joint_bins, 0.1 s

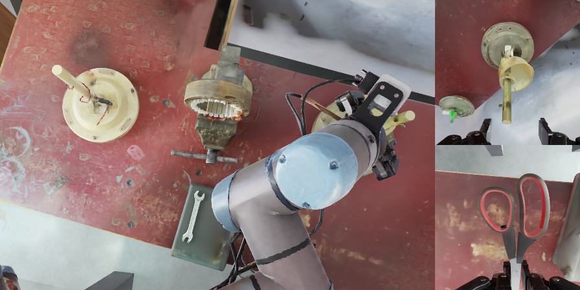R joints 77 -117 149 -139 -87 -9, 337 -230 113, 30 -1 -95, 5 100 0, 16. L joints 30 -65 67 -132 -85 0, 541 -332 406, 39 -52 -76, 84 55 6, 61. Camera 374 -78 1058, 16 2 -99, 11 -99 0

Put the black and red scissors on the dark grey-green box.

147 139 121 126 121 154 0 128 128 128 128 128 128 179
